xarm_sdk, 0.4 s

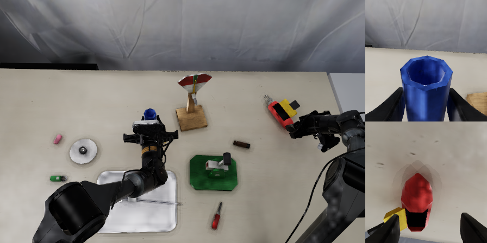R 453 -448 79, 46 26 -85, -51 86 -1, 58. L 432 56 139, 95 7 -30, 7 -100 0, 39. Camera -4 -3 926, 48 -5 -88, -2 -100 4
right.set_servo_cartesian([452.7, -447.8, 78.7, -179.4, 31.7, -148.8])
right.set_gripper_position(501)
left.set_servo_cartesian([432.1, 56.2, 139.3, 179.1, -72.8, 5.0])
left.set_gripper_position(336)

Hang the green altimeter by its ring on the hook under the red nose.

right.set_servo_cartesian([457.0, -458.3, 78.3, -180.3, 32.0, -153.5])
right.set_gripper_position(504)
left.set_servo_cartesian([432.2, 56.2, 139.3, 179.2, -72.9, 5.1])
left.set_gripper_position(0)
